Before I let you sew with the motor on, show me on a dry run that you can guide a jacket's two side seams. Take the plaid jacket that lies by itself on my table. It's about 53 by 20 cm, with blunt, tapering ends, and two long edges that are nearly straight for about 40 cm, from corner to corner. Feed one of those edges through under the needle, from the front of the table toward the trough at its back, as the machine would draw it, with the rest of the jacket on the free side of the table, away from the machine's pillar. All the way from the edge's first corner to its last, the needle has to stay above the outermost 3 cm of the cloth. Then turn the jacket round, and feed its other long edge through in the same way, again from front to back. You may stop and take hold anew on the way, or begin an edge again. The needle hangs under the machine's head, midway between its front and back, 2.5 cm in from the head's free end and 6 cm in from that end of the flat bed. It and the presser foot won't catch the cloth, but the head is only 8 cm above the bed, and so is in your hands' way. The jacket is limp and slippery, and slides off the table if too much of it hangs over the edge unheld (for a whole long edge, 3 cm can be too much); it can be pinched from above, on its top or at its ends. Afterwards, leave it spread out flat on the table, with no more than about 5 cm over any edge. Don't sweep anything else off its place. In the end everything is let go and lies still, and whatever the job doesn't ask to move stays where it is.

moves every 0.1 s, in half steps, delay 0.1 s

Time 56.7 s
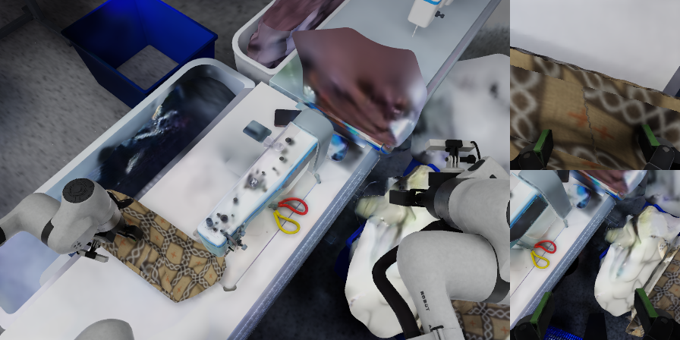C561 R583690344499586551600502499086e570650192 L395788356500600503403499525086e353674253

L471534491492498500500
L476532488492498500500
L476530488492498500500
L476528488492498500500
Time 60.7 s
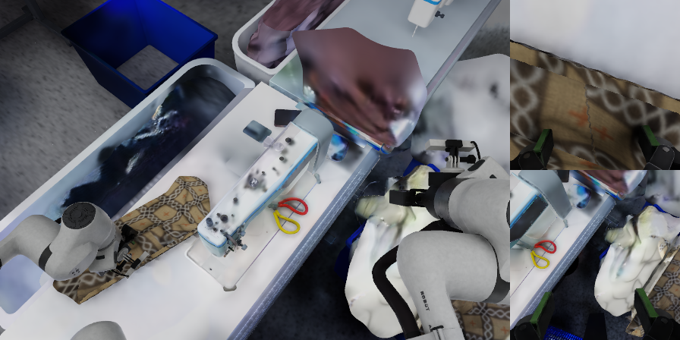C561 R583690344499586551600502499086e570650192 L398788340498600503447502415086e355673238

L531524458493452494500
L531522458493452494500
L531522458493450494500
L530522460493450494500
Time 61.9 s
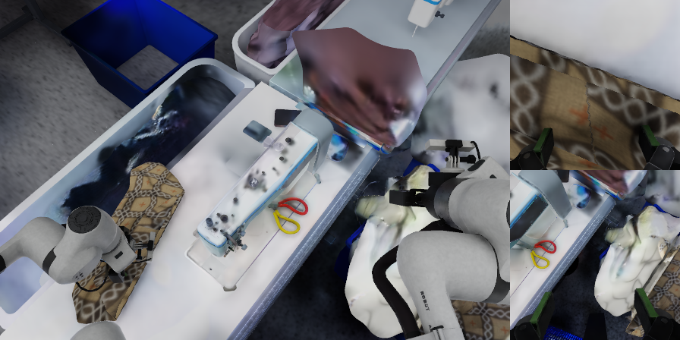C561 R583690344499586551600502499086e570650192 L401788337498600503504503400086e356672238

L522520468493488494500
L522520470493490494500
L522520470493490494500
L522520470493490494500
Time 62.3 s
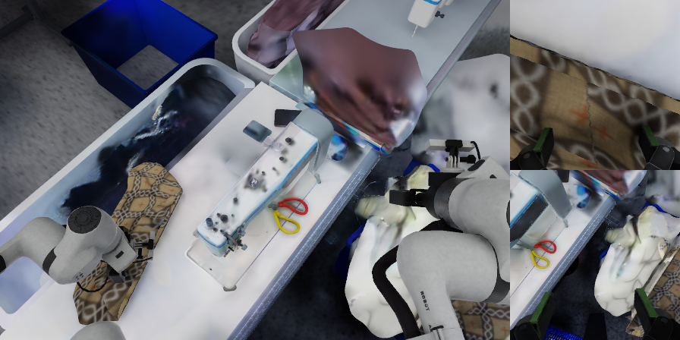C561 R583690344499586551600502499086e570650192 L401788337498600503506503400086e356672238

L522522470493490494500
L522522470493492494500
L522522470493492494500
L522524470493492494500
L522524470493492494500
L524524469493486494500
L528526470493480494500
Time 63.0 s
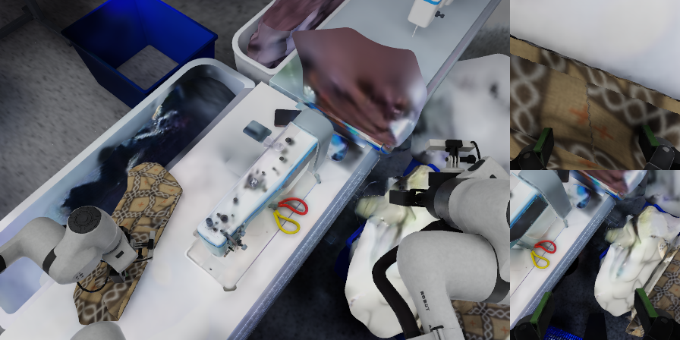C561 R583690344499586551600502499086e570650192 L401788337498600503507503400086e356672238

L532526469493472494500
L538526470493466494500
L544524469495458495500
L551522469495454495500
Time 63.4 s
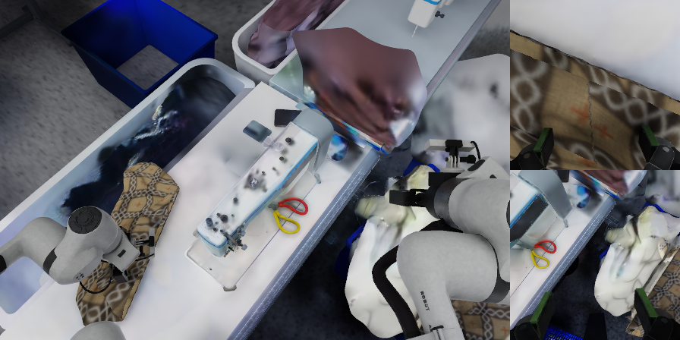C561 R583690344499586551600502499086e570650192 L402788336498600503517503402086e356672238

L555522468493452494500
L556520470493452494500
L554520470493452494500
L554522472493452494500
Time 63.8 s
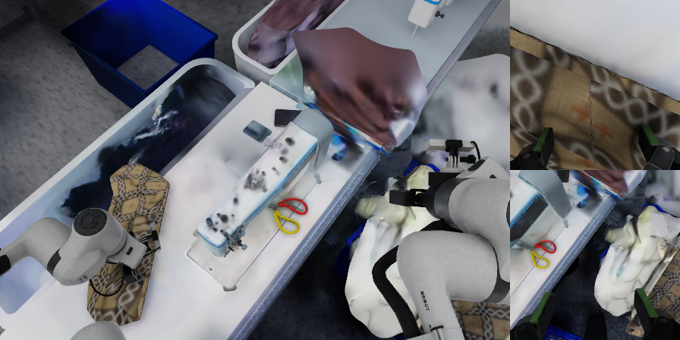C561 R583690344499586551600502499086e570650192 L405788335499600503538503407086e355672238

L554520472493452496500
L552520471495452497500
L554520470495452497500
L553520467493452496500
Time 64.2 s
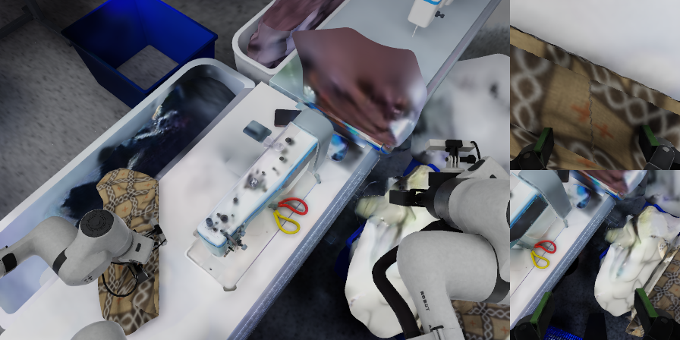C561 R583690344499586551600502499086e570650192 L410788335499600503557503418086e355672240

L553518465493452496500
L554518464493452496500
L556518462493452496500
L557518460493452496500
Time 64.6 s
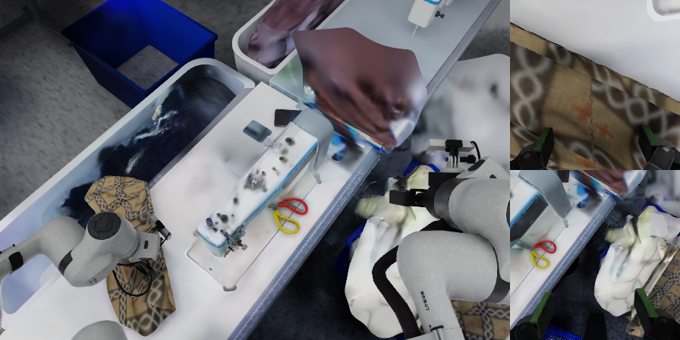C561 R583690344499586551600502499086e570650192 L414788333499600503573503432086e355672241

L557518458493452496500
L558518456493452496500
L561518453493452496500
L562520449493452496500
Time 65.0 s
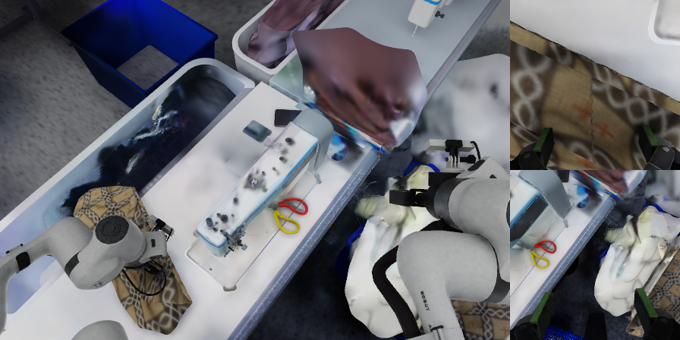C561 R583690344499586551600502499086e570650192 L419788331499600504586502450086e355672242

L565518444493452496500
L566518440492456498500
L559518442490464498500
L554518445490472498500
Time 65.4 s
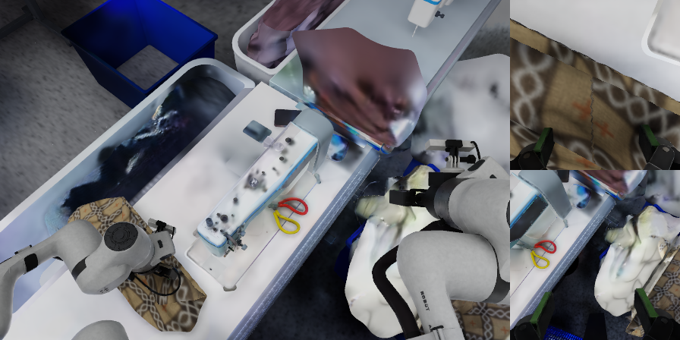C561 R583690344499586551600502499086e570650192 L425788328499600505595502469086e355672243

L547518448490478498500
L543516449490480498500
L541516450490482498500
L539516450490484498500
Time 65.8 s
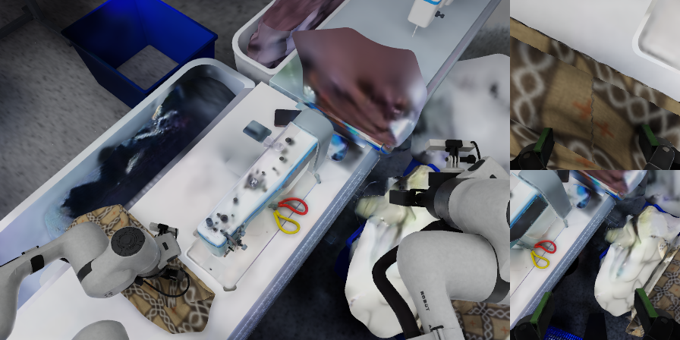C561 R583690344499586551600502499086e570650192 L428788325499600504598502478086e355672244

L538516452490486498500e497506514
L538516452490486498500e496504516
L533516455492488498500
L528516459492492498500
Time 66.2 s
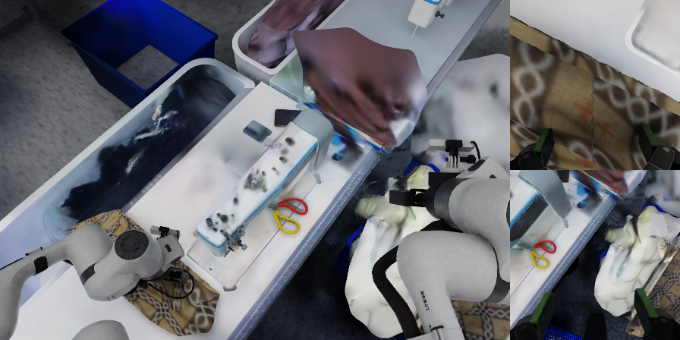C561 R583690344499586551600502499086e570650192 L431788323500600504599501484086e355672244

L521518464492494498500
L518520467492494498500
L518522467492494498500
L518524467492494498500
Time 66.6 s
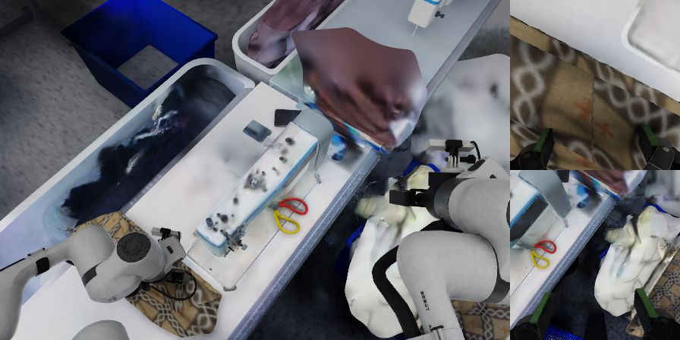C561 R583690344499586551600502499086e570650192 L432788322500600504599501485086e355672244

L518524467490494498500
L516522469490496498500
L516522469490496498500
L516522469490496498500
L516522469490496498500
L516520469490496498500
L516520469490496498500
L514504468490496498500
L513488470490496498500
L502466474490500498500
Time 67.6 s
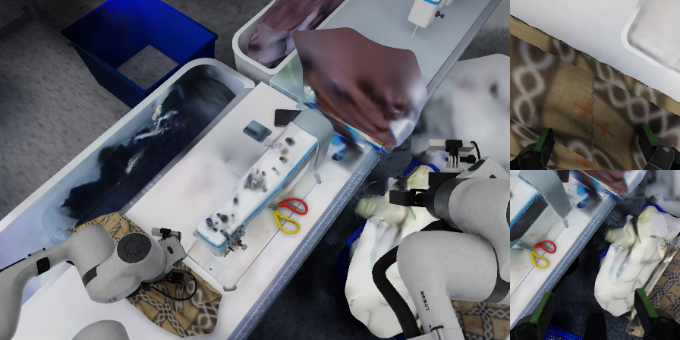C561 R583690344499586551600502499086e570650192 L432788322500600504599501485086e355672243

L491446477492504498500
L474442490494540499500
L461444499496576499500
L458458502496600499500
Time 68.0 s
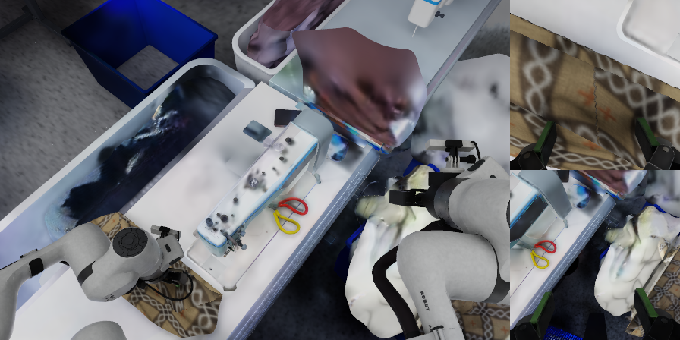C561 R583690344499586551600502499086e570650192 L430782321499600501597501474086e356670239

L462466505497612497500
L467474511497618495500
L470476513497620495500
L472480516497620495500
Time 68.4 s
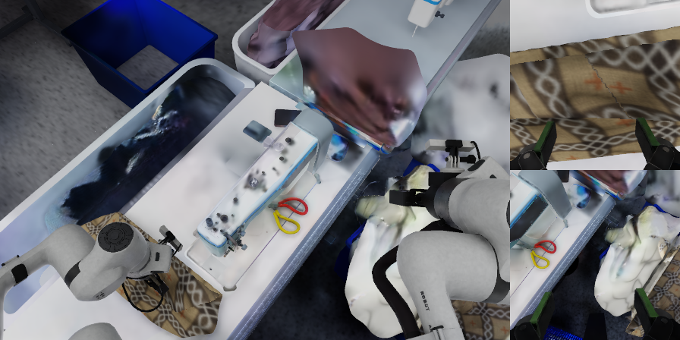C561 R583690344499586551600502499086e570650192 L422778322498600501566502425086e358669231

L472480516497620495500
L472482516497622495500
L472484516495622495500
L470486515495620495500
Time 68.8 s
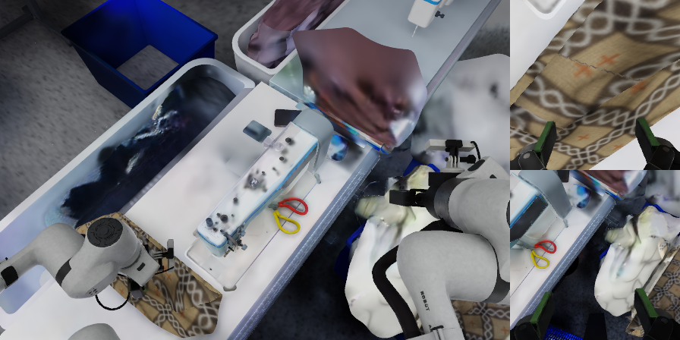C561 R583690344499586551600502499086e570650192 L417777324498600501508501400086e358672228

L472488516495620495500
L472492514496620493500
L474494514496622493500
L474496512496622493500
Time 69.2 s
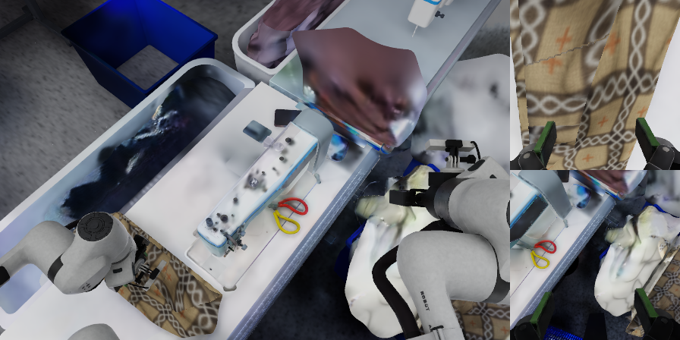C561 R583690344499586551600502499086e570650192 L411776327497600501447499415086e357674227

L474498512496622493500
L474500512496620493500
L474500514496620493500
L474500514498622493500
